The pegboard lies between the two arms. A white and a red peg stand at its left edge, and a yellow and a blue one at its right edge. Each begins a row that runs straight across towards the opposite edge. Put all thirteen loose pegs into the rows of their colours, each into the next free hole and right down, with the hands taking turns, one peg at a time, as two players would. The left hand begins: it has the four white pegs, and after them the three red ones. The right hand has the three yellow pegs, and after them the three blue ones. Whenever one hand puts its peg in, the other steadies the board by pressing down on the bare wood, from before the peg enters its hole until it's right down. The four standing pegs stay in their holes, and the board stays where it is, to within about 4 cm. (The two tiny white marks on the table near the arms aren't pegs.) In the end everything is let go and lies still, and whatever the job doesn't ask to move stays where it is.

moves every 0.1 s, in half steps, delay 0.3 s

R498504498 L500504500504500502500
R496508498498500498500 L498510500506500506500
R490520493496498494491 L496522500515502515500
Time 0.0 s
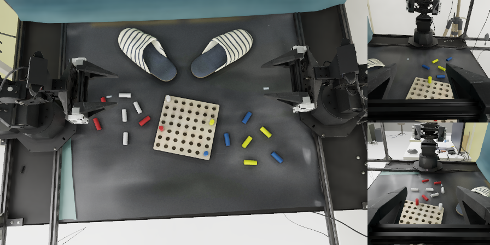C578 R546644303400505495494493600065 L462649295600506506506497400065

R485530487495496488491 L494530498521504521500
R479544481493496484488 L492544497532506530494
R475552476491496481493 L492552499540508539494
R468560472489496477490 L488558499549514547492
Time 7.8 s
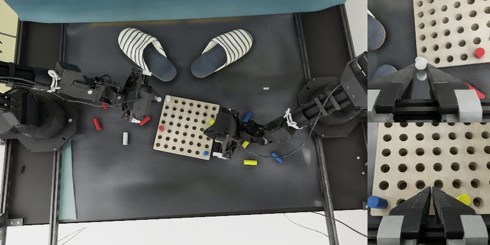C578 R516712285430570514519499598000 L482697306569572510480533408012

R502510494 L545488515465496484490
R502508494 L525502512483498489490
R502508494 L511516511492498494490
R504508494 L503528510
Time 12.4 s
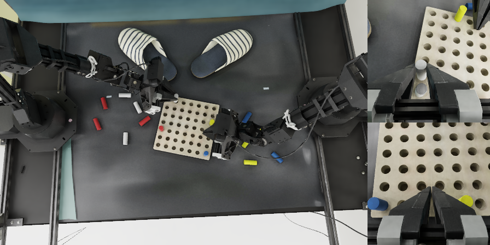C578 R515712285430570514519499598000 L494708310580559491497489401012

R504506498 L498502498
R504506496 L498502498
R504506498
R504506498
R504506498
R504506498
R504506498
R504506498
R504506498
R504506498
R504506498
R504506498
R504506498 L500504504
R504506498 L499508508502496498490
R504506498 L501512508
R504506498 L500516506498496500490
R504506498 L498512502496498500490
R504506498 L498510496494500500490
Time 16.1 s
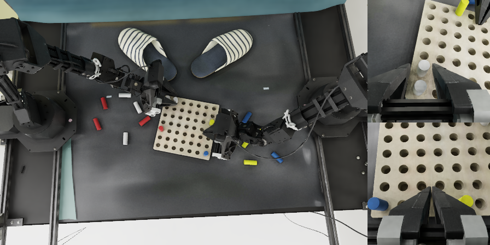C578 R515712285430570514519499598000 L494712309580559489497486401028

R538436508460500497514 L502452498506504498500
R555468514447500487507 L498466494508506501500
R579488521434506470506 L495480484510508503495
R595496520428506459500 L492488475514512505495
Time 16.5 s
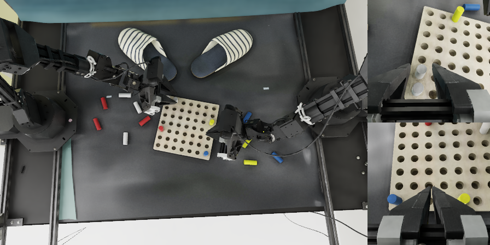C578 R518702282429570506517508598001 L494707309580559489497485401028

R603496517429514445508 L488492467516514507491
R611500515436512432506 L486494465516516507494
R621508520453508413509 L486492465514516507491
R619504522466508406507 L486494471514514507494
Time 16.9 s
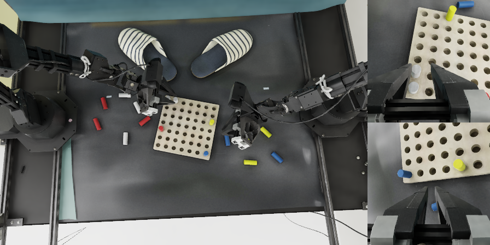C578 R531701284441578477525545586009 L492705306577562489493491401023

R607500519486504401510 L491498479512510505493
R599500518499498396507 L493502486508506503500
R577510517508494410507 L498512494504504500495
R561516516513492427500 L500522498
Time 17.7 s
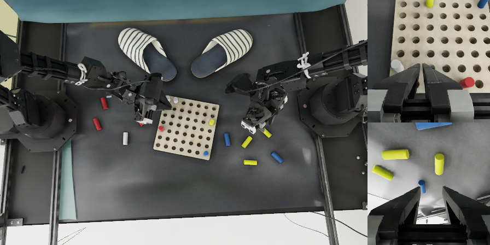C578 R566705287530586459572508569028 L489707300573567487481501402001

R498506498 L500514498
L498508498
hold
hold
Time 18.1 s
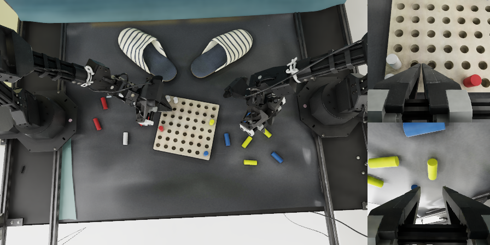C578 R568709288536585462571502571028 L489712300572568487482500402000

L498504498
L498504498
L498504498
hold
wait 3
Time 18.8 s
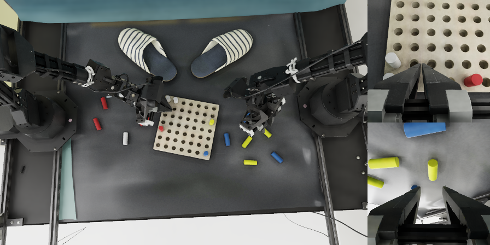C578 R568709288536585462570502571028 L489713300572568487482500402000

hold
R502518500
R502534502500498498500
R506544504
R508544503
R506538502
R506530500
R506520500
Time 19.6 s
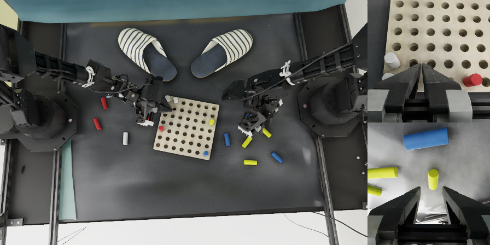C578 R567714288537585462569502572028 L489713300572568487482500402000

R506514502
R506508502500500500494
R506506500500500500494
R508504503
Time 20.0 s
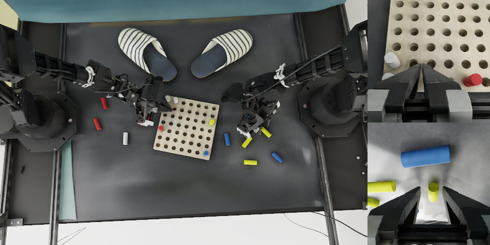C578 R567719288537585462570502572028 L489713300572568487482500402000

R506502504
R508502503
R506502502
R506504502500500498494
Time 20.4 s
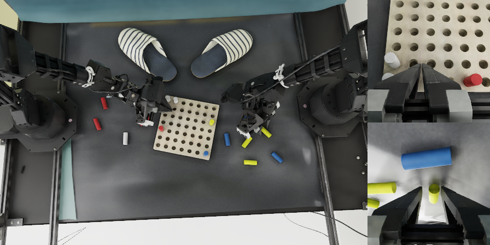C578 R567719288537585461569502572023 L489713300572568487482500402000

R506502502500500498494
R504502502
R504502502
R506504502
R506504502
R504502502500500500481
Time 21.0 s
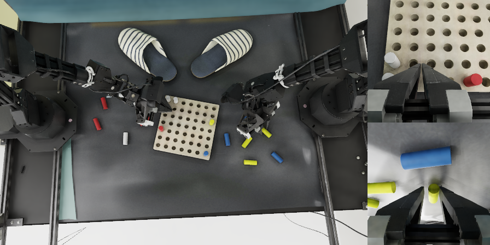C578 R567719287537584461569502572018 L489713300572568487482500402000

R504502502500500500481
R504502502502502500489
R502502502502502500489
R502502502502502500489
R502478502500502502490
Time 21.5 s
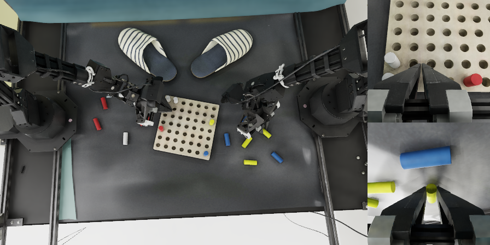C578 R568719287537584461569503572011 L489713300572568487482500402000

R502454502
R488418505499502522490 L500502500
R474396504495502540490
R443396508495500572490 L498504500
R421406511494496594490 L496508500
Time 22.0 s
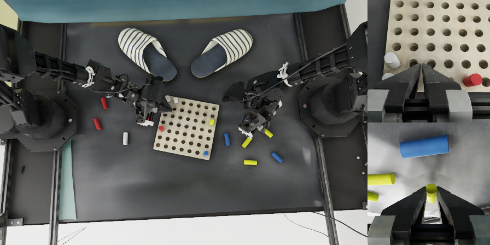C578 R568715287536585461569504572011 L489713300572568487482500402000

R395440513505490609490 L498508500
R383470515517486611490 L498510500
R375488516534482602490 L498510500
R377492512546482591490 L498510500
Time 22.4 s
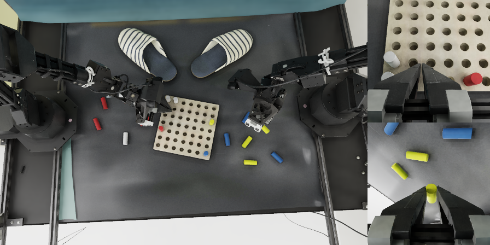C578 R557699288498591459557535575011 L489713300572568487482500402000

R375490512559482580490 L500508502
R377492512570484571490 L500510502
R389492511573488557490 L498512500
R399490510573494547490 L496512502
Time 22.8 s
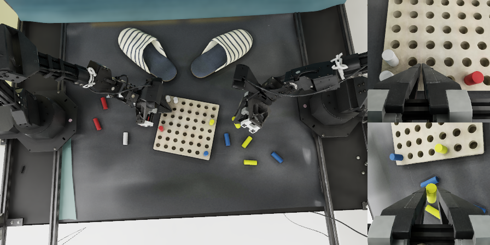C578 R535695292448581475521541589011 L489714300572568487482500402000

R421490509552504531490 L496510502
R441490506539506522490 L496512502
R468504504519504513490 L496512502
R486518497507502508490 L496512504
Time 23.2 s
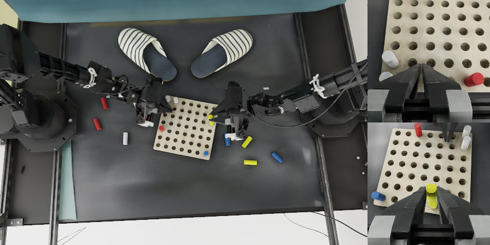C578 R517695294425567502503501600011 L489714300573567487482500402000

R496534494 L496512502
R503542492502498502490 L496512502
R504536492 L494512502
R502522494 L494512502
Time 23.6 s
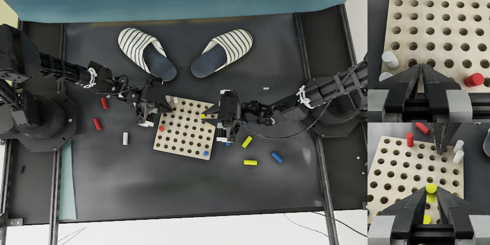C578 R513698295422561512506489599011 L489714300573567487482500402000

R502508496 L494512502
R500500494 L494512502
R498496494 L494512502
R496494496 L494512502
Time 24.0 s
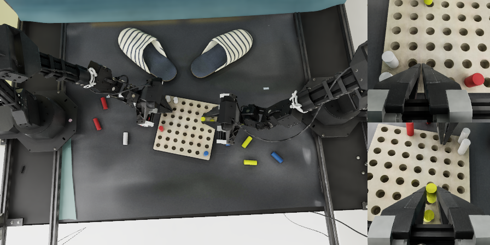C578 R514705295422562512505488599011 L489714300573567487482500402000

R498494496 L494512502
R496492496 L494512502
R498494496 L494512502
R498496496 L494512502
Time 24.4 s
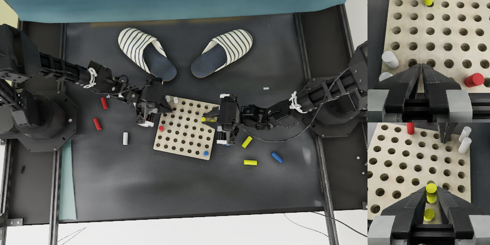C578 R514705294422562512505488599011 L489714300573567487482500402000

L494512502
L494512504
L494512502
R502504500498500498490 L496512502
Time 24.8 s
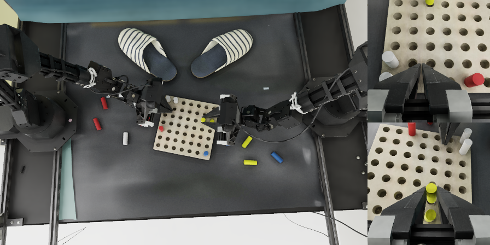C578 R514705294421561511505488599011 L489714300573567487482500402000

R504510500500500496490 L494512502
R506514502 L494512504
R506516502500500494490 L496512502
R506514502 L494512502
R504510502 L494512502
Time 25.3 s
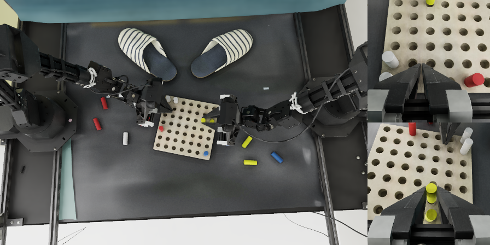C578 R514705294422561511505489599011 L489714300573567487482500402000

R502508504 L494512502
R502508504 L494512502
R502506504 L494512502
R502506504 L494512502
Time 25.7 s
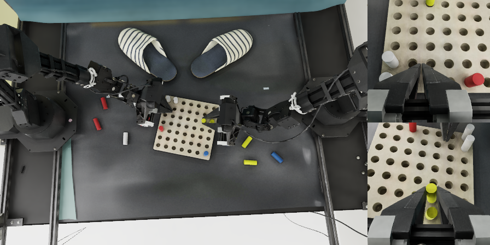C578 R514706293423562511505489599011 L489714300573567487482500402000

R502506504 L494512502
R502504504 L494512502
R502506504 L494512502
R500508498500498498490 L496512504
R498508494498496500490 L496512504
R498512496 L494512502
R498514494 L494512502
R500510500504500500490 L496510502
R502508504 L494512502
R502504502 L494512502
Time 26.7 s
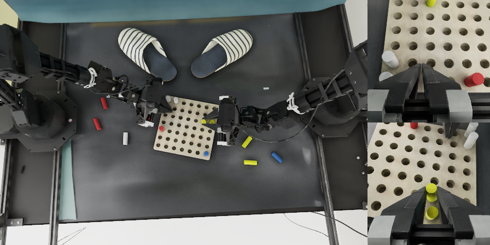C578 R514708293423563509503489599011 L489714300573567486482500402000

R502506502 L496510502
R504506502 L494512504
R502504502 L496510502
R504504502 L494512502
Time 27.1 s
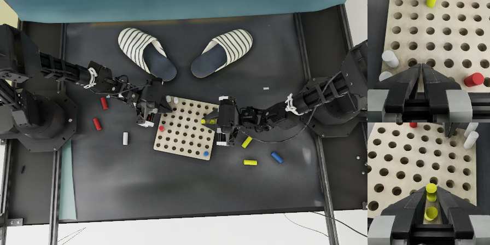C578 R514709294422562510503488599011 L489714300573567486482500402000

R502504502 L494512502
R502504500 L496510502
R502504502 L494512502
R502506500 L494512504
R502504502 L494512502
R504504500 L496510502
R504504500500502498518 L496510502
R504504502500502498518 L494512504
R502502500500500500513 L496510502
L494512502
L496510502
L494512502
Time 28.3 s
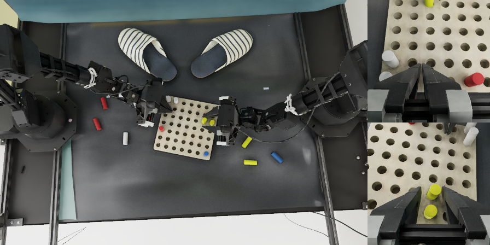C578 R514710294423563511504488599027 L489714300573567486482500402000

L496510504
R498486500 L494490502
R498474500502502500500 L494472502502500502500
R498458500 L494446502502496500500
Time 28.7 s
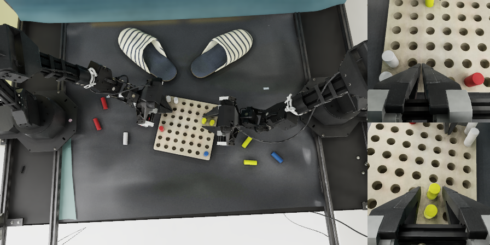C578 R514710294423563511503487599027 L489714300573567486482500402000

R496444496 L494428500500492496500
R495452490496500502500 L487444491498482502514
R493464486494500504500 L477468487496474508506
R493478480494502502500 L463486478489462517505
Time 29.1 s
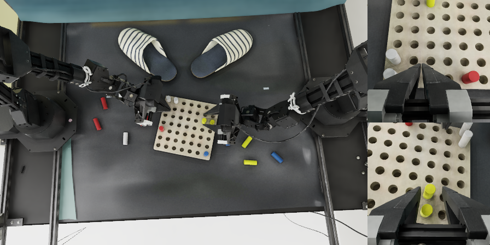C578 R515707295424564513504485599027 L488710300572569488484499401000

R492482475494504502500 L456490473483452521500
R494486472492506499493 L446492473474444526506
R492486467490508499493 L442494468468438532505
R494486468488508499491 L440494470462432538507
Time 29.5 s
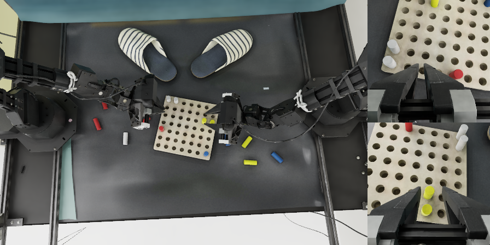C578 R516703294425565513506487599027 L483705297568574498503495400006

R492486467488508499494 L438496466455430541505
R494488470488510499493 L444490464447426543507
R494488468488510499495 L446488463443424546505
R492488469490508499494 L450486461437420552507
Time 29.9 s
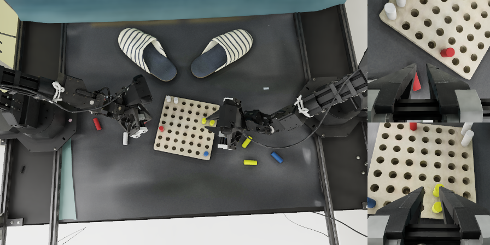C578 R516703291428567514512492599018 L472706292548587505543482412013

R492488473490506499500 L452484465430418556505
R491494479494504500500 L458488471432422554507
R493498484 L462494474435430552505
R493510486 L475502478447444541505
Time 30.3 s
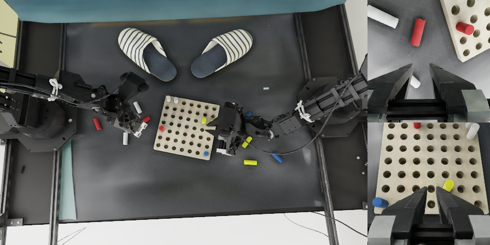C578 R517703287430570515518497598010 L462704284519598488584478450022

R491522487 L483512483456456533500
R491530489500498500491 L495520492473472518500
R491534489500496500491 L498528496485484511500
R493524492 L498524500494494504500
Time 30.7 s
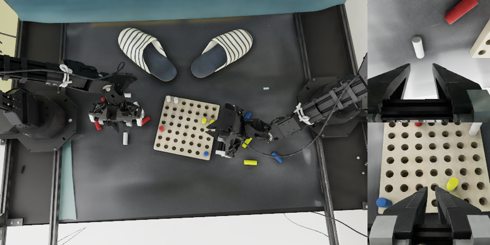C578 R517704286431570515520499598009 L455704281501591458600496493029

R493516492 L498518500
R494506494 L498510502
R494500496 L500506502
R496500494 L500504502
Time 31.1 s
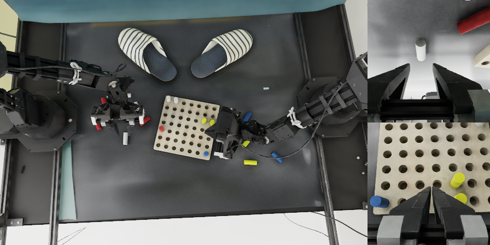C578 R516710285431571515520499598000 L455708280500586450600501501029

R496500496
R494498494
R496498496
R496496496
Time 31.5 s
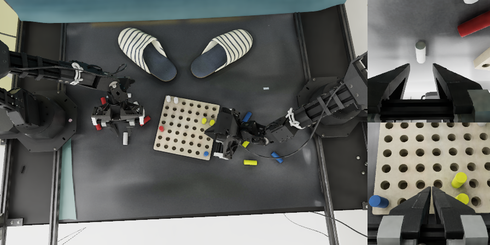C578 R516711285431571514519499598000 L455709280500586450600501502029

R496498496
R496498496
R496496496
hold
hold
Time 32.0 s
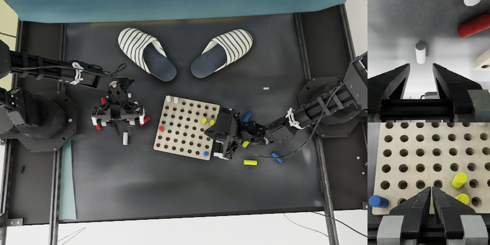C578 R516711285431571514519499598000 L455709280500586449600501503029

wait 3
L500512500
L498524496
L500530498498500500500
L500532498
L500526498
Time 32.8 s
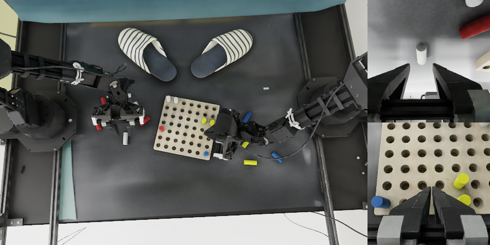C578 R516711285430571514519499598000 L455710280500586449600502502029

L500520500
L502514502
L502510502
L502506502500500500490
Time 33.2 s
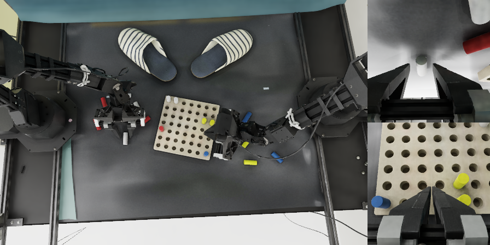C578 R516711284431571514519499598000 L455715279499585448600502502029

L500502500500500500490
L500502500502500500494
L498504502
hold
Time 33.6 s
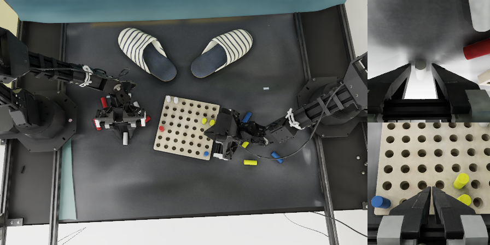C578 R516711284431571514519499598000 L455716279500585447600502503023

hold
L500502502502502500480
L498502500502502500480
L498502500502502500490
L498502500502502500490
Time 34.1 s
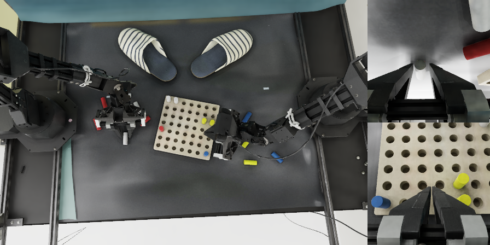C578 R516711284431571514519499598000 L455716279500585447600502503016

L498502500502502500490
L498478500500500500490
R500502500 L498452500500500498490
L510416505511508485490
R500502502 L523394511522516473490
R500504500 L549392523545534457490
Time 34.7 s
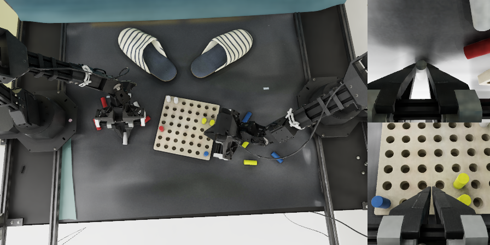C578 R516711284431571514519499598000 L455715279499585447600502503012

R500506500 L566400528564548444490
R502512502 L590432540576562433490
R502510502 L607460549585568425490
R504512502 L619476556583572425490
